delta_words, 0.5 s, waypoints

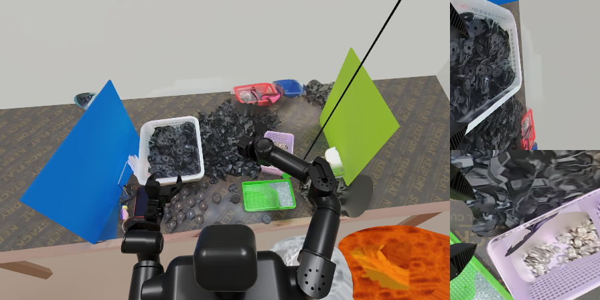R 128 1082 670, 18 97 18, 81 -5 -59, 53. L -257 987 551, 9 24 97, 100 0 -10, 94. Camera 1217, -1 83 56, 100 1 0

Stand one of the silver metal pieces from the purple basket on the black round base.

R right 100 up 10 away 75 tipaway 6 cw 21 tipright 2 open 1
